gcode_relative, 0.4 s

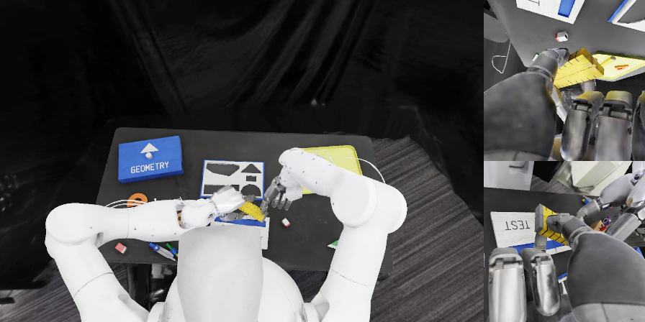R 346 -105 165, -79 49 -37, -22 34 91, 9, tips -40 -88 193, -39 -102 193, -22 -77 99, -3 -78 93, 16 -85 82. L 370 -45 155, 13 -42 -90, 81 -47 34, 38, tips -50 70 198, -52 118 198, -28 75 100, -8 77 94, 9 86 86. Camera 78 -28 1154, 43 -1 -90, -1 -100 0

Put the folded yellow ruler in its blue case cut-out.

T1 G91 G1 X-0.3 Y-0.2 Z-0.1 A0.0 B0.0 C0.0 S23.0
T1 M100 (thumb) -2.7 4.7 2.5
T1 M100 (index) -1.6 -4.7 2.1
T2 G91 G1 X0.0 Y0.0 Z0.0 A0.0 B0.0 C0.0 S29.4
